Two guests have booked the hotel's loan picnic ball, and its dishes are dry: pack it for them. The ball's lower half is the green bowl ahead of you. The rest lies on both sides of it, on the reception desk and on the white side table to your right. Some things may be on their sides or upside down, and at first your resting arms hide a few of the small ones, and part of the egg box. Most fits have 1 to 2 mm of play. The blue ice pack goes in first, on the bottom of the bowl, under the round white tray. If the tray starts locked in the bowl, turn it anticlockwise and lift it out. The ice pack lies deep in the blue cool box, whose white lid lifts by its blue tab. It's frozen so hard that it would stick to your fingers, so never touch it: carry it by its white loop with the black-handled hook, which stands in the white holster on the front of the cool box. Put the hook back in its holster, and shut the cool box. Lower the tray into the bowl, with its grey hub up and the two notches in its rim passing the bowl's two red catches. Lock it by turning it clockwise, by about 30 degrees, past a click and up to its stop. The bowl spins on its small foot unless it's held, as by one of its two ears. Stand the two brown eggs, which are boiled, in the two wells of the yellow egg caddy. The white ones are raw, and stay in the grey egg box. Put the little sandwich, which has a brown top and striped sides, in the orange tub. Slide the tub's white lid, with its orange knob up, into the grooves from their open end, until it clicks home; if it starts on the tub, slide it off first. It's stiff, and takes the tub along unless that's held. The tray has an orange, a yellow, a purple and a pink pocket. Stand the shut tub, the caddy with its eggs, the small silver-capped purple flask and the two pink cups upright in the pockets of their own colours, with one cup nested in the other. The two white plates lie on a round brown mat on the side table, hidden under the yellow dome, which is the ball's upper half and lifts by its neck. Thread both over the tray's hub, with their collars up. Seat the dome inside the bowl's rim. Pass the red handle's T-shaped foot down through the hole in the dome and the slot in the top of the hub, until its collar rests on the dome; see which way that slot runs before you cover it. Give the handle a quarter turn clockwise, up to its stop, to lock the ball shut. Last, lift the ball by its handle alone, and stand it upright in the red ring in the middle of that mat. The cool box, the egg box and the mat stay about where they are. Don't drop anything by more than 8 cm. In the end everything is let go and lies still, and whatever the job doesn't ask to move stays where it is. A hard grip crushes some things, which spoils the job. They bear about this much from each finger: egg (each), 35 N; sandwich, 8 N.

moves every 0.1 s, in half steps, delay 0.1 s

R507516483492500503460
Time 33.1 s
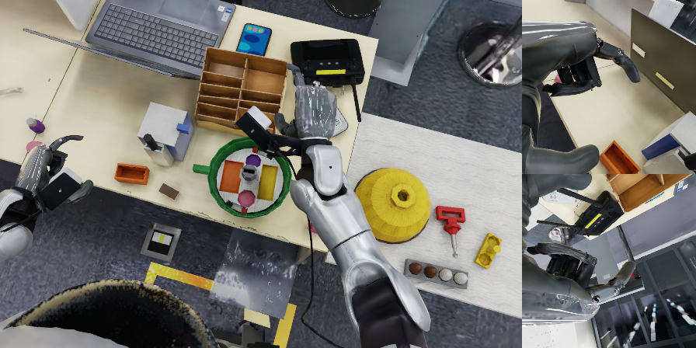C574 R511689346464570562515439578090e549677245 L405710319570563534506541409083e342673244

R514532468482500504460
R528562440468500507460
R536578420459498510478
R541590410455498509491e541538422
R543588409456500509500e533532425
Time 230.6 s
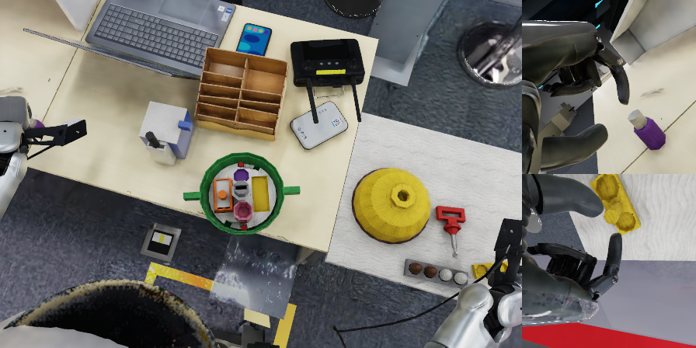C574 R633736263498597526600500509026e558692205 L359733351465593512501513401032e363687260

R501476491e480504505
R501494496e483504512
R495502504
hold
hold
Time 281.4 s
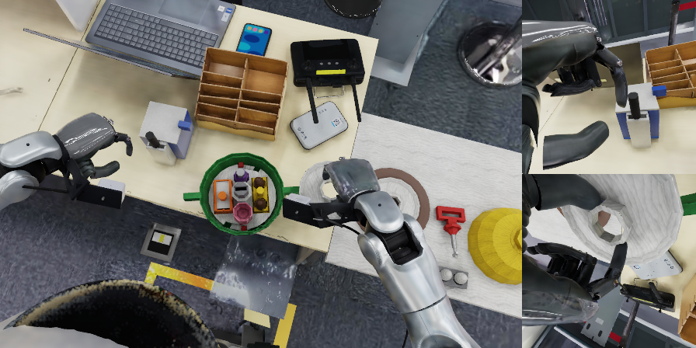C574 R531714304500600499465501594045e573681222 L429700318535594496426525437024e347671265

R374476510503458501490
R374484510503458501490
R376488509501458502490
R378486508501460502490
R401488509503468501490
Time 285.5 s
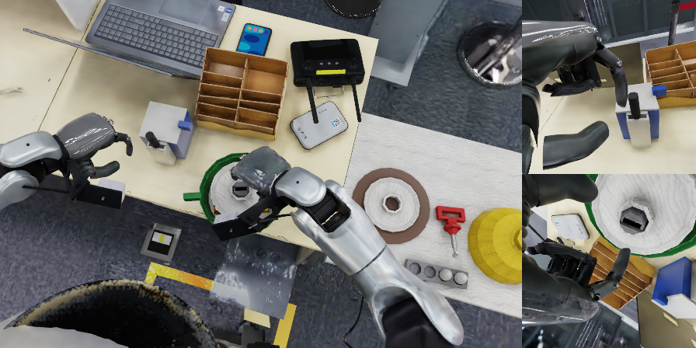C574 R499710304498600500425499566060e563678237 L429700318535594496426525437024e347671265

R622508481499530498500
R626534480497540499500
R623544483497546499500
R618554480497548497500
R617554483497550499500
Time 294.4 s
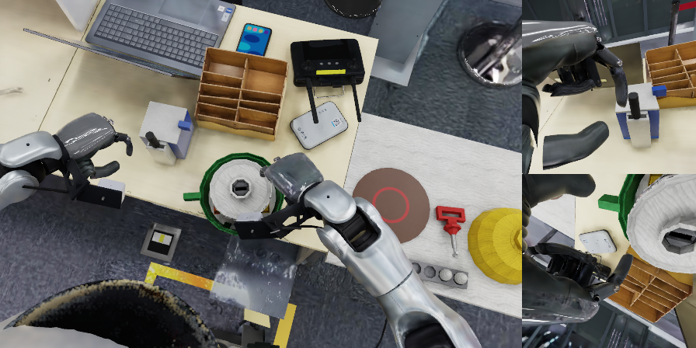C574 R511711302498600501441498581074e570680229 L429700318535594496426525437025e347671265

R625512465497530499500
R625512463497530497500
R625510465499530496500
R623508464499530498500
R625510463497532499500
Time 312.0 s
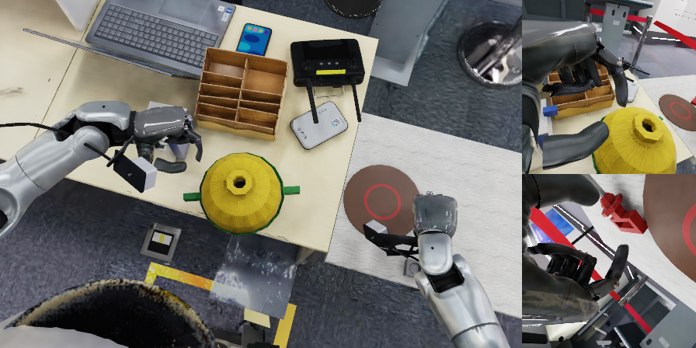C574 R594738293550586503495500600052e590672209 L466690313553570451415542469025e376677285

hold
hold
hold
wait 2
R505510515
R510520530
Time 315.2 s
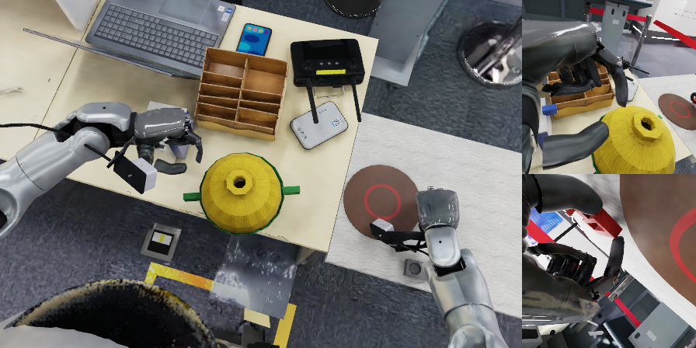C574 R599748297548587510482499598033e584675218 L466690312552570451415542469025e375677285

R509500433499456496490
R508506451499468498490
R511512464497482499490
R503508484499492498490
R504504492
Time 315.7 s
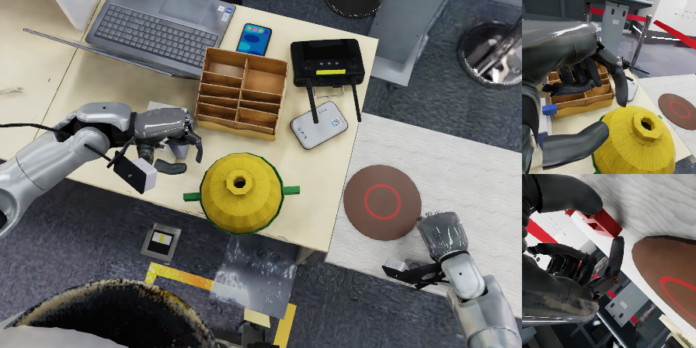C574 R600748286544587523455499589033e589672211 L466690312552570451415542469025e375677285

hold
hold
hold
R499500498500500500518
R499498498500500500518
R497496499500500500515
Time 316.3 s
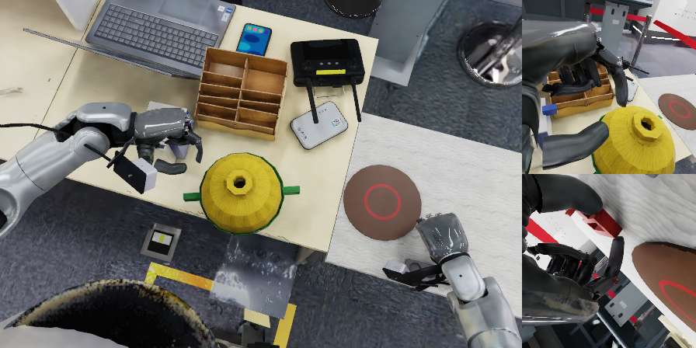C574 R600749285545586523455500589037e589672211 L466690312552570451415542469025e375677285

R499496498500500500505
R492484494
R485470493
R486466490501506502500
R491470486502514506500
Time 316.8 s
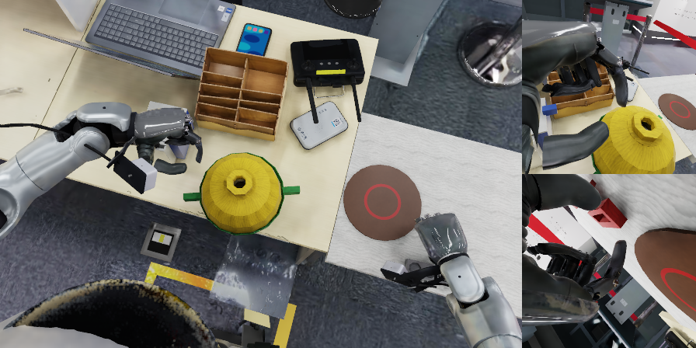C574 R597744285545587523456499590043e592670206 L466690312552570451415542469025e375677285

R500480487504528511508
R507488489503542516508
R509494490505548520506
R507496491507550521500e485518475
R507498491507552521500e481524477
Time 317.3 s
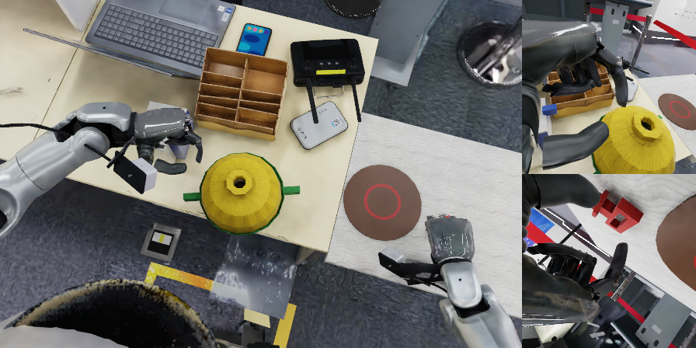C574 R599740283539591513488491599048e593669201 L466690312552570451415542469025e375677285

R501502491508552523500
R504500492507550521500
R504500492507550521500
R504498494507550521500
R502498495508552523500
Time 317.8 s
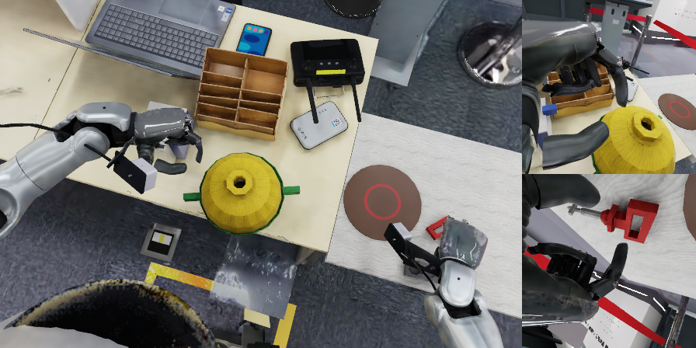C574 R603739280524597503542487590049e586676197 L466690312552570451415542469025e375677285

R505496496508552523500e421564481
R500502494508552523500
R492510488507552527500
R491506493509552526500
R493502498509540520500e394540537
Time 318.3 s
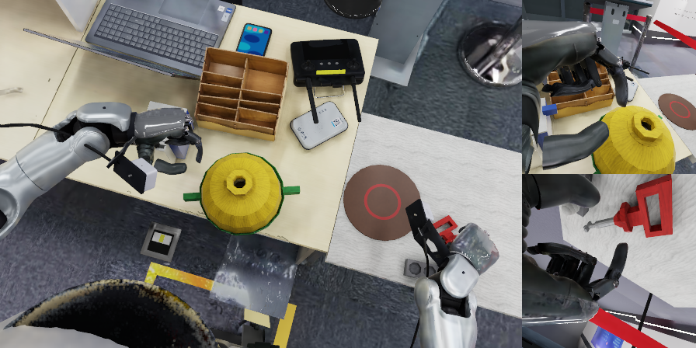C574 R607737278509600501580492560049e568689196 L466690312552570451415542469025e375677285

R486504503506528517500
R490500508505514509500
R496496506
hold
hold
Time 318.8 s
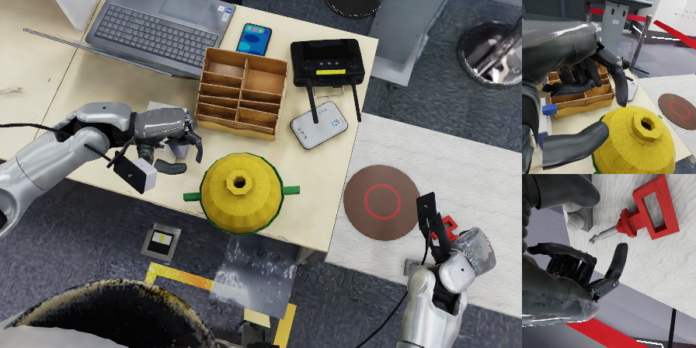C574 R605738279502600503587497550049e556693202 L466690312552570451415542469025e375677285

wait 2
R513512508500502500500
R524526515500504500500
R525530517500506500500
R522530514e486498545
R511528509e477500538
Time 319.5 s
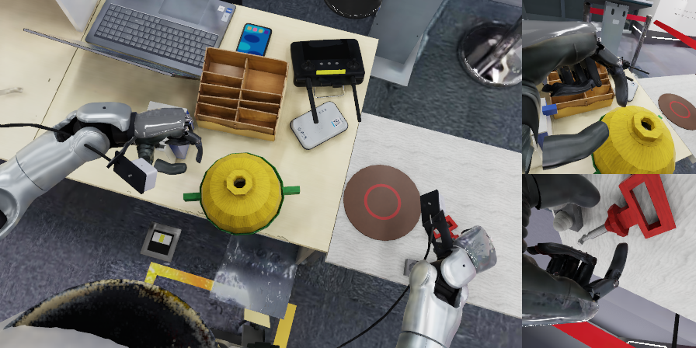C574 R611744280504600503588496547049e556692206 L466690312552570451415542469025e375677285

R494532508
R496518506
R501504502
hold
hold
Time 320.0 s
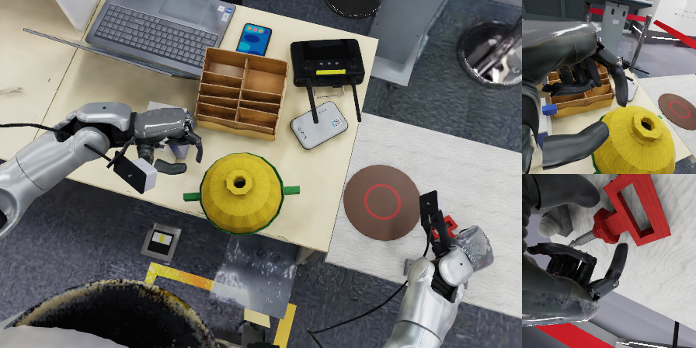C574 R610748281502600503588497547049e554692211 L466690312552570451415542469025e375677285

hold
R501500502500500500460
R501500502500500500460
R500500500500500500469
R500500500500500500469
R500500500500500500469
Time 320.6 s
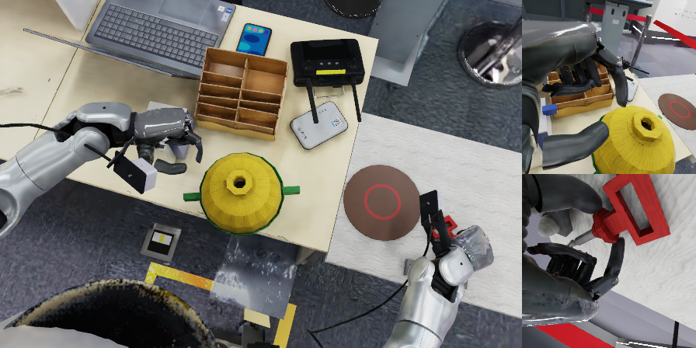C574 R610748282502600503588497547035e554692211 L466690312552570451415542469025e375677285

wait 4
R500484500
R500468500
R492466501503498501490
R482470502503494503490
R460476505505486509490e466508486
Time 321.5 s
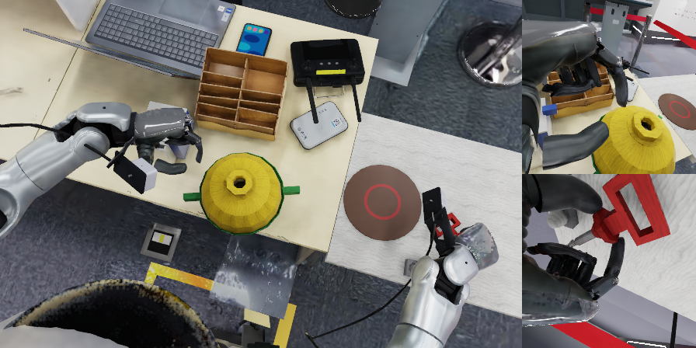C574 R609741282501600504587497549035e552693208 L466690312552570451415542469025e375677285

R442478509509478514490e460510482
R412474515514470521490
R398466516517464524490
R391464516519460523490
R392464518519460523490
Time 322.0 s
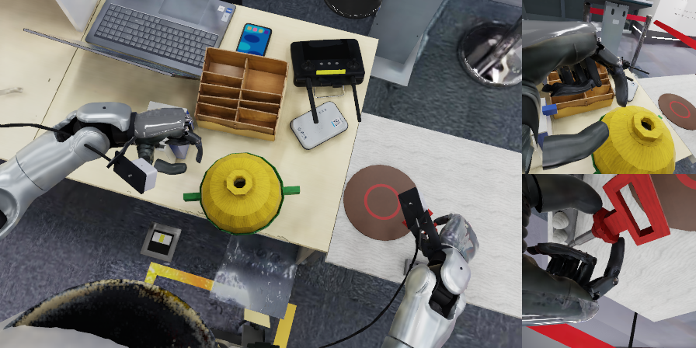C574 R588733287481597515570503572035e546695202 L466690312552570451415542469025e375677285

R392464518517460524490
R392462518517460524490
R393462520519460523490 L511500494509496497500e494498500
R393462520519460523490 L521498486520492495500e494502494
R393464520517460524490 L533496474537488491500
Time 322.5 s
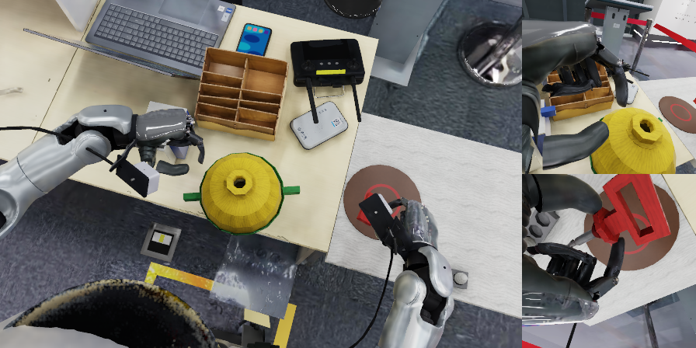C574 R560723292454587518538501592035e544695199 L468690312555572458417546469025e375678283

R393462520517460524490 L544498462548484486500
R394460524519460523490 L552502448547484484500
R394460524519460525490 L554500448547484484500
R394460524519460525490e510498530 L556498449550484485500
R394460524519460523490e511496538 L557496451549484483500
